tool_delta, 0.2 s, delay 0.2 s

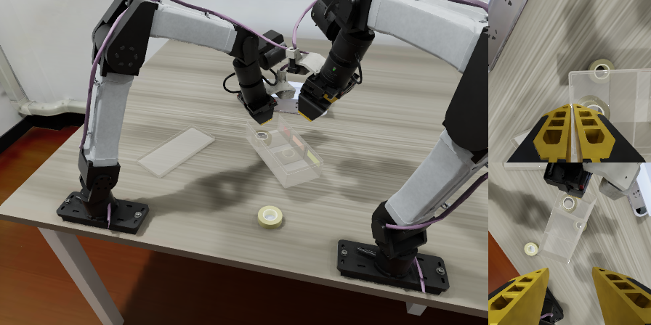R 149 389 608, -22 95 22, 65 -3 76, 59. L 42 509 741, 24 96 14, 43 2 -90, 2. Camera 608, -1 66 75, 100 1 0

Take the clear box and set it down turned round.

R537458542513496466490 L539473492483506544498
